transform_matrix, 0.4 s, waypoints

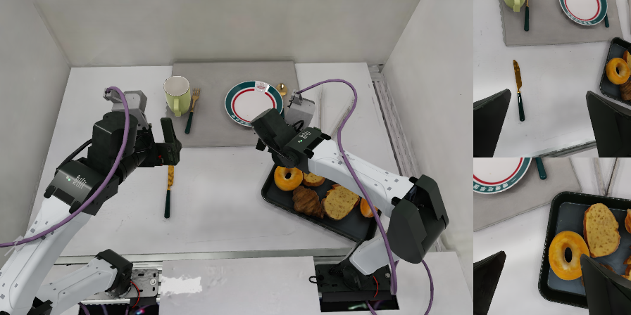R 322 -135 172, 74 -21 -64, -35 -93 -9, 87. L 251 173 300, 82 -26 -50, -16 -96 24, 86. Camera -179 16 975, 50 -2 -87, -3 -100 1
right matrix: 0.577 -0.346 0.740 0.322 -0.288 -0.934 -0.213 -0.135 0.764 -0.091 -0.638 0.172; gripper: 0.087
left matrix: 0.545 -0.158 0.824 0.251 0.118 -0.958 -0.261 0.173 0.830 0.239 -0.503 0.300; gripper: 0.086

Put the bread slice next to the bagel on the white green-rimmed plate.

right matrix: 0.577 -0.346 0.740 0.326 -0.288 -0.934 -0.213 -0.170 0.764 -0.091 -0.638 0.156
